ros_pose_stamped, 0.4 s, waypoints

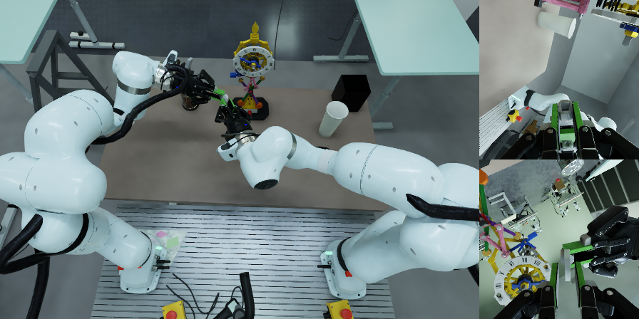R 441 79 301, 92 37 -16, -27 86 43, 24. L 480 106 296, -8 -94 -34, 31 -35 89, 20. Camera -143 27 1050, 44 0 -90, 3 -100 1
right_pose: {position: {x: 0.4410, y: 0.0793, z: 0.3011}, orientation: {x: 0.027, y: 0.761, z: 0.264, w: 0.592}}
right_gripper: {position: 0.0242}
left_pose: {position: {x: 0.4799, y: 0.1063, z: 0.2963}, orientation: {x: 0.812, y: 0.106, z: -0.122, w: 0.561}}
left_gripper: {position: 0.0195}

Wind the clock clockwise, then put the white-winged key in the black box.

right_pose: {position: {x: 0.4532, y: 0.0855, z: 0.2980}, orientation: {x: 0.025, y: 0.760, z: 0.268, w: 0.592}}
right_gripper: {position: 0.0223}
left_pose: {position: {x: 0.4799, y: 0.1062, z: 0.2962}, orientation: {x: 0.812, y: 0.106, z: -0.123, w: 0.561}}
left_gripper: {position: 0.0000}
